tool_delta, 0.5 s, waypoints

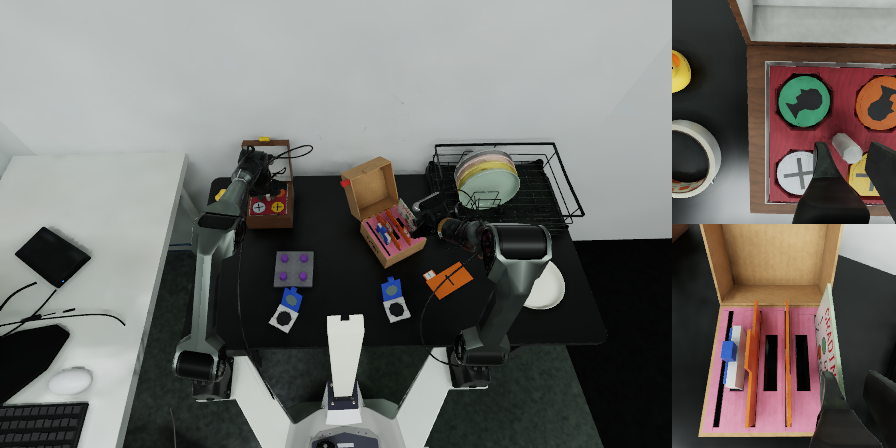R 234 942 573, -33 72 61, 88 0 48, 21. L -229 986 690, -1 99 15, 100 1 2, 30. Camera 1078, -1 86 51, 100 1 0

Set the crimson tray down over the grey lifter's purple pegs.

R500500500500500500501 L503502497499501500470
